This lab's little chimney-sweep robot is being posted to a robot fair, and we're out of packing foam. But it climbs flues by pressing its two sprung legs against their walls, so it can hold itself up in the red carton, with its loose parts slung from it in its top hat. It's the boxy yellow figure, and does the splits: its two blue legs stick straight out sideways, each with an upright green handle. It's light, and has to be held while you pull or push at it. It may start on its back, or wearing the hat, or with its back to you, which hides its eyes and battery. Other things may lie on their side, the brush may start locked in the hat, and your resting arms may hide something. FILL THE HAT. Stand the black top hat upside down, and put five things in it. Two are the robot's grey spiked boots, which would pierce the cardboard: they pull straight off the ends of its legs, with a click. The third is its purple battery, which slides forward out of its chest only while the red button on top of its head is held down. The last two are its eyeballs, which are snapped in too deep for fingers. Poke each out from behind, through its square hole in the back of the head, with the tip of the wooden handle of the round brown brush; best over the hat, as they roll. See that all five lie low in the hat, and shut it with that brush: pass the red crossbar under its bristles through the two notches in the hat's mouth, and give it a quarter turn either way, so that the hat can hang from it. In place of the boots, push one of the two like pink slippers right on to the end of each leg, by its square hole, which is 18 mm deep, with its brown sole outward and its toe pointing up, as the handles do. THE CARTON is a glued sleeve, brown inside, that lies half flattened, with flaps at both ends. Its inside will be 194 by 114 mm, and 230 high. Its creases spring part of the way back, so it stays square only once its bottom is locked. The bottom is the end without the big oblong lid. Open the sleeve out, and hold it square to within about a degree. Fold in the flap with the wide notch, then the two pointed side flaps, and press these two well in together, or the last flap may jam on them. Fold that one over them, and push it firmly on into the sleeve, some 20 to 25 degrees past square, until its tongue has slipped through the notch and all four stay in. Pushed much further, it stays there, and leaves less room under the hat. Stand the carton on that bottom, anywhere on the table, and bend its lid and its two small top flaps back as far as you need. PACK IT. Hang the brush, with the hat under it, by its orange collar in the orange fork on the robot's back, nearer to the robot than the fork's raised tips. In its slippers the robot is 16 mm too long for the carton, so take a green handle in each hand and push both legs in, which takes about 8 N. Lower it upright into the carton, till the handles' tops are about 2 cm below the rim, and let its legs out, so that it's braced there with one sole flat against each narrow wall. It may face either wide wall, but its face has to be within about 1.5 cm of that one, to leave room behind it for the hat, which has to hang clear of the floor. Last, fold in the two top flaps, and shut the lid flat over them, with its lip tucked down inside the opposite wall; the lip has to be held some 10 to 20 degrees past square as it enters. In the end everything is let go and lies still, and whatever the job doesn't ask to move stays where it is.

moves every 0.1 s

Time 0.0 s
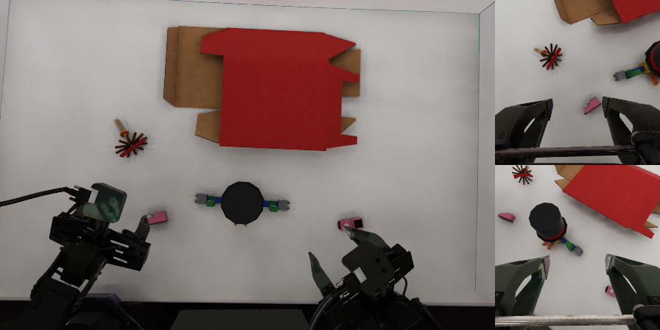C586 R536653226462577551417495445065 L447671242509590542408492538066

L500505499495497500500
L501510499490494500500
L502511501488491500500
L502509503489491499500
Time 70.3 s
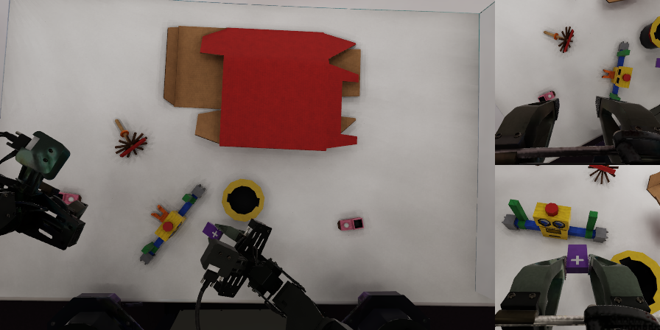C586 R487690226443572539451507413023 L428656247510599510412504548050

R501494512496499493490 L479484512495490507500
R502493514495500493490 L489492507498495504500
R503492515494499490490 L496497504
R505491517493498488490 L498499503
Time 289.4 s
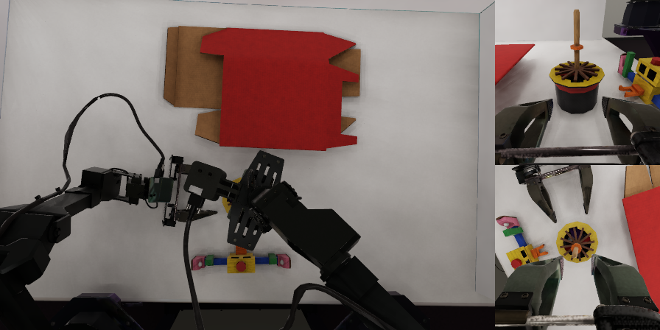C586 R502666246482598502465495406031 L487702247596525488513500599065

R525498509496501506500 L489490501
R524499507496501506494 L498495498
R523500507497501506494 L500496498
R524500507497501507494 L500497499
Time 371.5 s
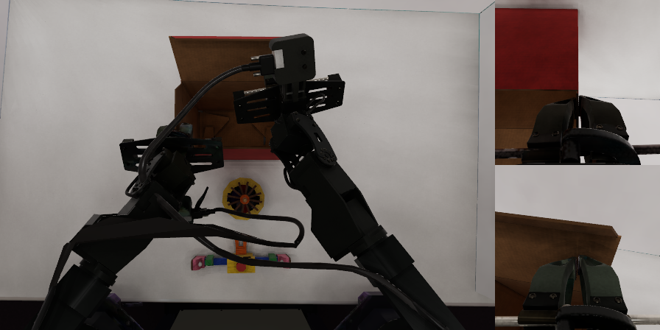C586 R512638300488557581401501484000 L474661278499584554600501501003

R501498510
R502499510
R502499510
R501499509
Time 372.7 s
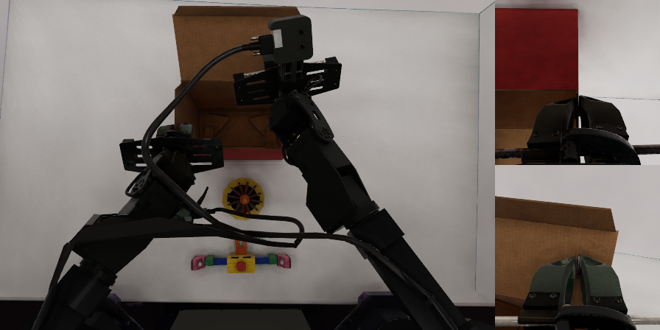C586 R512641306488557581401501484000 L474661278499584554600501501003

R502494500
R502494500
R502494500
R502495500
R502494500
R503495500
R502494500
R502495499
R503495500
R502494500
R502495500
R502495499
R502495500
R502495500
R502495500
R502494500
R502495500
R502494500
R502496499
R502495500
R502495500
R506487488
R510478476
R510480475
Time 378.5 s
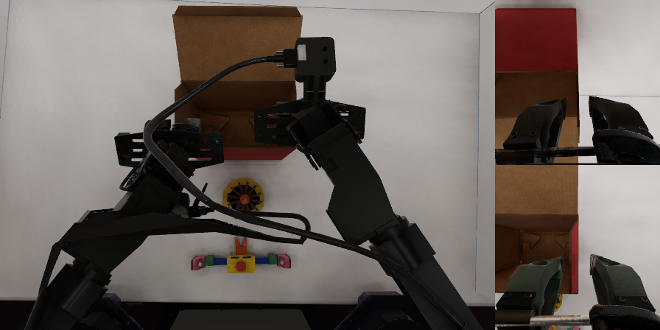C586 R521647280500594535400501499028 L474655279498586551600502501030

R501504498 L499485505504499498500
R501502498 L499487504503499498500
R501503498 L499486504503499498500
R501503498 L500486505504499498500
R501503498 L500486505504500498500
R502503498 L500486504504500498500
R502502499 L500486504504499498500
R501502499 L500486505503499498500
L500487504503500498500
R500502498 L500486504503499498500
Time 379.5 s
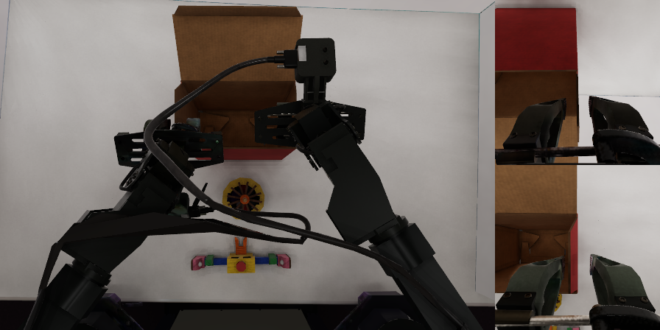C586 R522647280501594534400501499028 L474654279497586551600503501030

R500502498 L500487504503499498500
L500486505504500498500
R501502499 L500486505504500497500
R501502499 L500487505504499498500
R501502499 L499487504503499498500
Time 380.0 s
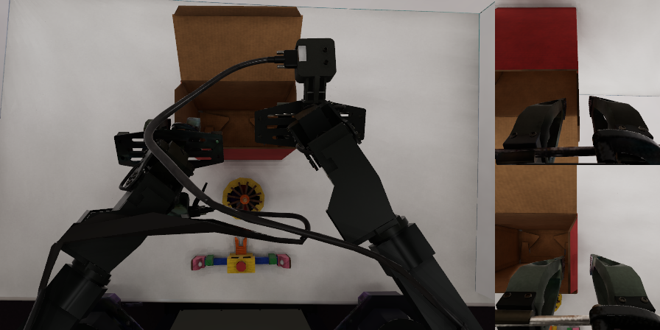C586 R522647280501594534400501499028 L474654279498586551600503500030

L499487504503499498500
R501502499 L500487505504499498500
L499487504504499498500
L499487504503499498500
L500487503503499498500
L500488504503499498500
L499487504503499498500
L500487504503500498500
R505500499 L495483504504500498500
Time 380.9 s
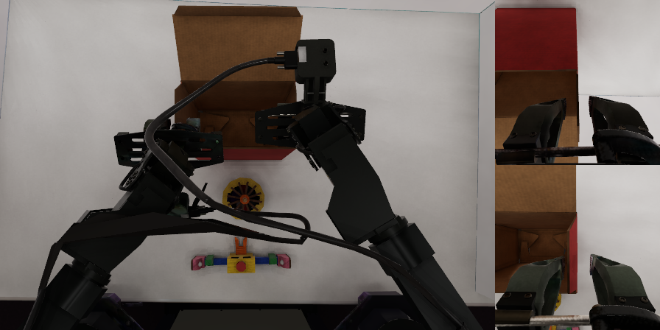C586 R522648280501594534400501499028 L474654279498586551600503500030

R513500500 L489480504504499498500
R518500500 L484482504503499498500
R520497500 L481486503503499498500
R519498500 L481493502503499498500
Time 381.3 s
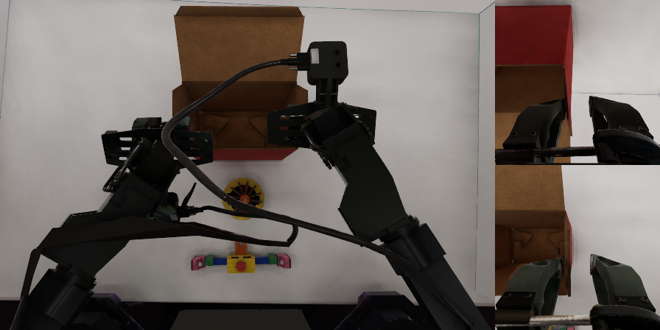C586 R527649279501594533400501499028 L470652279499586551600502500030

R519502500 L480496503503499499500
R518505501 L481500504503498499500
R517508501 L481503504502498499500
R513505501 L486501503
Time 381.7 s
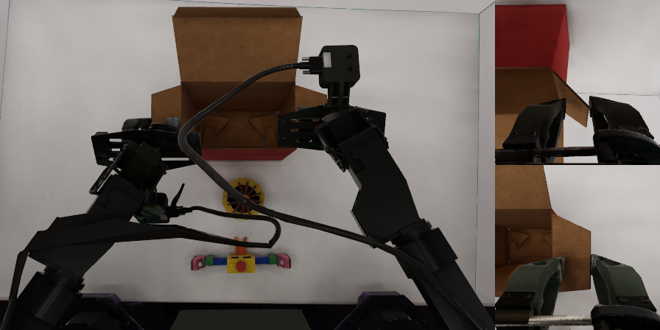C586 R530651279499594534400500499029 L467654279500585552600501500030

R511502501 L489497503
R509482501 L492480502
R508464501 L493464503
R506448502 L495448504503498500500
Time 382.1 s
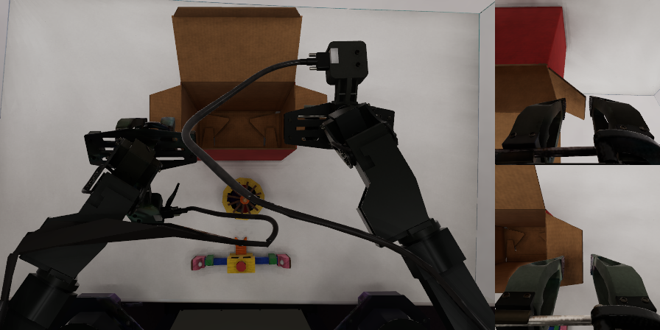C586 R532647279502595532400502500029 L465650279498586551600502500030

R499439502 L499438505504499498500
R497455501503499501500 L501454503504499498500
R497474500503499501500 L500472502504499498500
R496486500 L500484503503500498500
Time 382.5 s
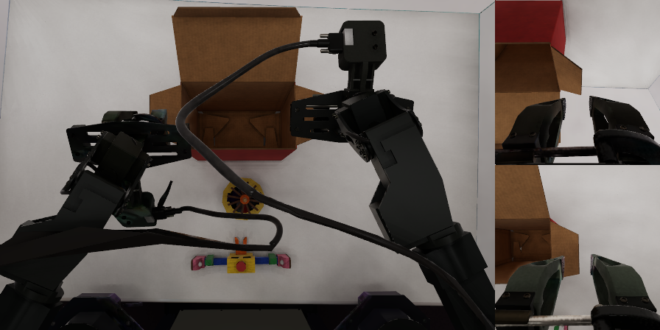C586 R533636280502595532400502501029 L465640279497586551600502501030

R496488500 L501485503503500498500
R497488500 L500485503504500498500
R496489499 L501486503504500499500
R496491500 L500487503504500499500
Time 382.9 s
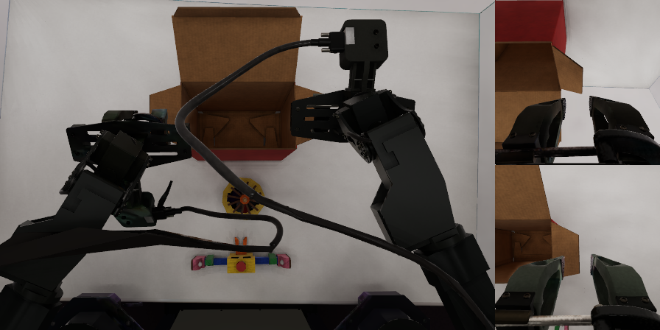C586 R533635280502595533400502501029 L465640279498586551600502501030

R497492500 L500487503503499498500
R497492500 L500487502503499498500
R497493500 L500488503503500498500
R497493500 L500487503504500498500
R498495499 L500487503504499498500
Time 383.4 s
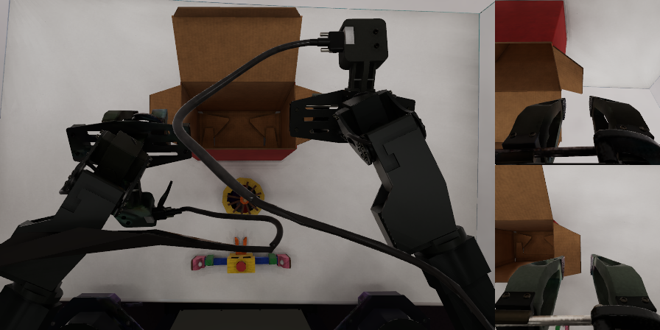C586 R532634280501594533400501500029 L465640279498586551600502501030

R498496500 L500487503504499499500
R499497501 L500488503503500499500
R500497501 L500488503503500498500
R499498500 L500487503504499498500
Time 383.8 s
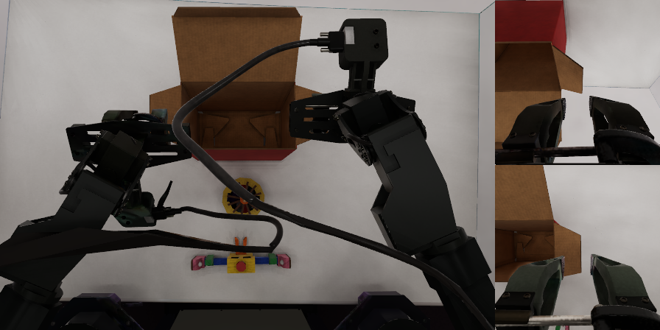C586 R532634280501594534400501500029 L465640279498586551600502501030

R499497500 L500487503504499498500
R499498501 L500487503504500499500
R500498500 L500488503503499499500
R500498500 L500488502503499498500
L501487503503500498500
L500488503504499498500
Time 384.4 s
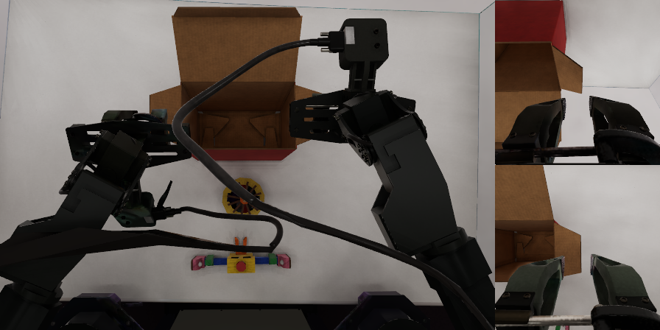C586 R532634280501594534400501500029 L465640279498586551600502501030

L500488503504499498500
L500488503503500498500
L500488502503499499500
L500488502504499499500
L500488503504500499500
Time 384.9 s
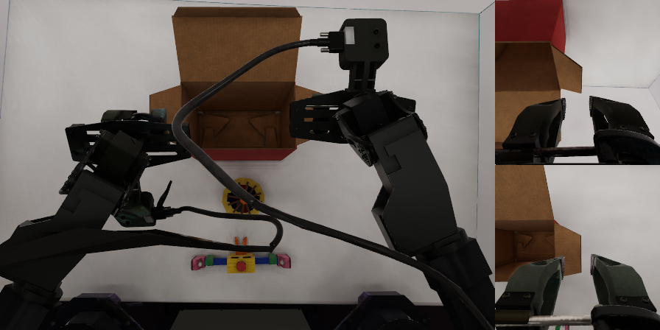C586 R532633279501594534400501500029 L465640279497586551600503501030

L501488502503500498500
L501488502503500498500
L500488502503499498500
L500489503503499498500
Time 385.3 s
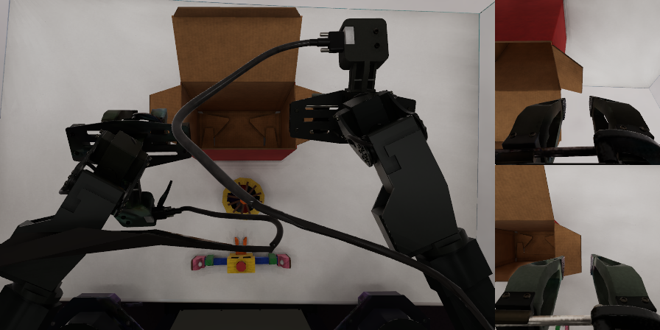C586 R532633279501594534400501500029 L465640279498586551600502501030

L500488503503500498500
R499504487498507502500 L500488503504480486500
R497508473496514504500 L500488503504460474500
R496513463494519505500 L500488502504449467500
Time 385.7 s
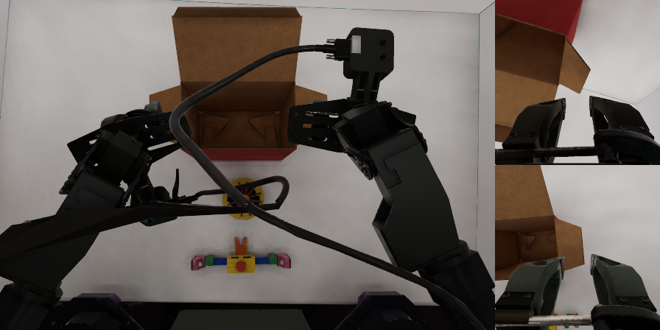C586 R531633275501594533401497511029 L465639279498586551593483533030

R495517459492520504500 L500488502503448466500
R497518459492520504505 L501489502503448465500
R498518459492520504505 L501488502503448465500
R497519460492519504506 L502488502504448465500
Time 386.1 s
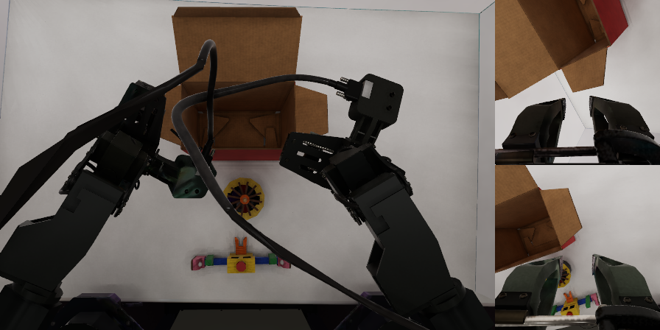C586 R529636262502596526407492536034 L465639279499586551538453580030

R497520461492519504500 L501488503504447465500
R497522461492520504500 L502489503503448465500
R497523462492520504500 L502488503504448465500
R496525463492520503500 L502488503504447465500
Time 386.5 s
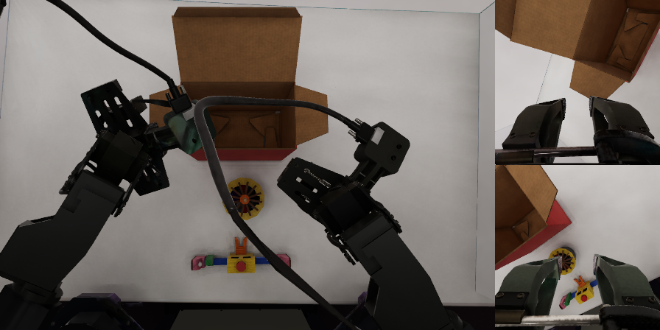C586 R527640250501598520420489559036 L465639280500586551458453578030

R496527464491520503500 L502488503504447465500
R496529465491520503500 L503488503504448465500
R496529465492520504500 L502487504504448465500
R496531466492520504500 L502487504504448465500
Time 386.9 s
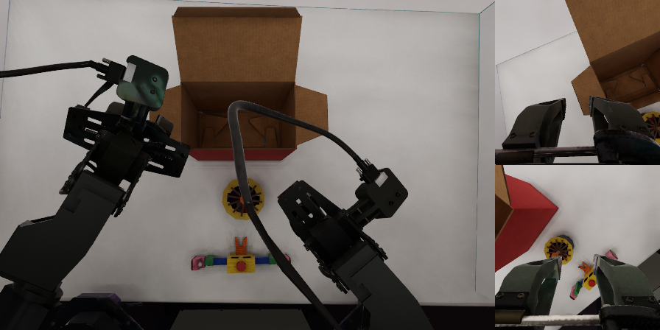C586 R525646239498599513438488578036 L465639280500585552405483527030

R495533466491520504500 L502488504504448465500
R496534468491521503500 L503490491501460476500
R496534468491520503500 L505493479499473486500
R496534468491520503500 L507495468497481491500
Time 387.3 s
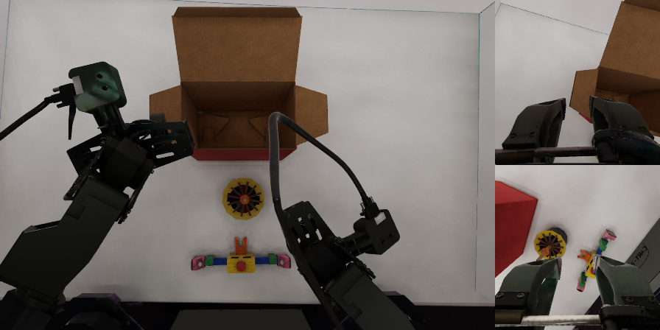C586 R523655229493600507461491592036 L465640275497587549403510478030

R497535468491521503500 L507497465496483492500
R496538468491521503500 L505498465496483492505
R495540468491520503500 L505500465495483492505
R499531477493513501500 L502497478498489495500
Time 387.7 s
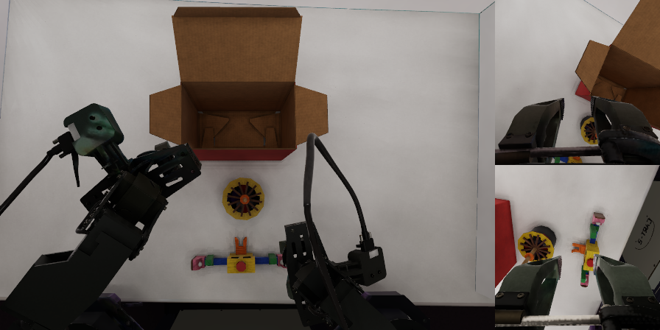C586 R520664220487599503485495599036 L467642263495591541411515457035

R500533480494510500500 L503499478498488495500
R499538481494511499500 L504501474497485494500
R498546482494509499500 L506504468495483492500
R497550485494506498500 L506506467495482492500
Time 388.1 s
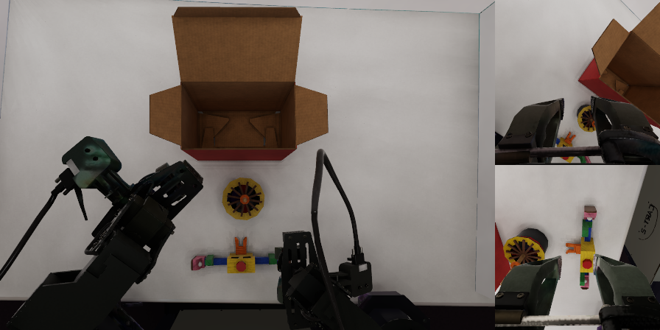C586 R517673216484599502496497600036 L469645253495594534423518439035

R499552489495503497500 L505508470495483493505
R500553492496502496500 L505509473495485493505
R502546492496501496500 L504507480497488495500
R505530492496501496500 L505508479497487494500
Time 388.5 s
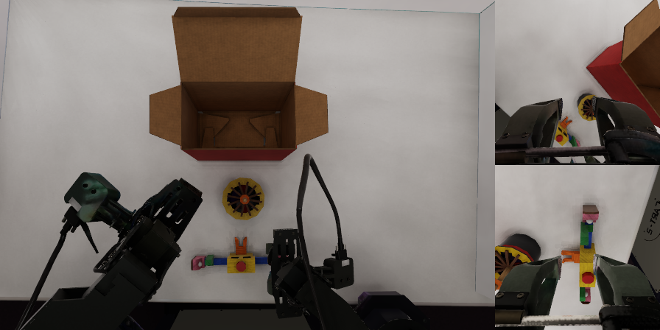C586 R514686216483599502498498600036 L470649243496596526437518425039

R508519492496501496500 L506512475495484493500
R510514491496501495500 L507516473494482492500
R510513491496500495500 L508518474495482492500
R510512492496500495500 L508521473494482492500
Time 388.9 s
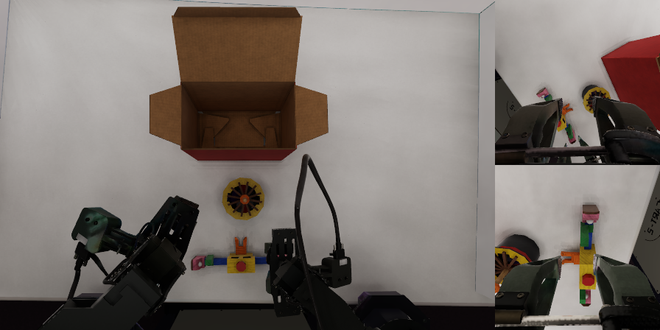C586 R514687216483599502498498600036 L473656233499599517457515411039

R510512492496501496500 L508521473494482492500
R510512492497501496500 L508521474494482492500
R510512492496501496500 L509522473494482491500
R510511492497500496500 L509525474494482491500
